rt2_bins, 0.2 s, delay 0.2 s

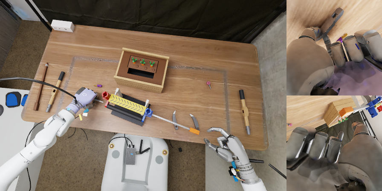R 364 -329 207, 31 81 -51, -94 34 -2, 30, tips -63 -140 230, -59 -179 231, -30 -142 132, -10 -145 128, 10 -152 121. L 523 259 11, 10 9 -99, 99 -9 10, 5, tips -49 165 210, -50 180 213, -24 158 120, -4 160 116, 15 166 107. Camera 337 -46 882, 26 2 -96, 8 -100 0

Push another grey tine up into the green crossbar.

0 128 128 128 128 128 128 167 128 128 128 128 128 128 128 128 128 128 128 128 128 128 128 128 128 144 128 128 128 255 128 128 128 128 128 128 128 128 128 128 128 128 128 128 128
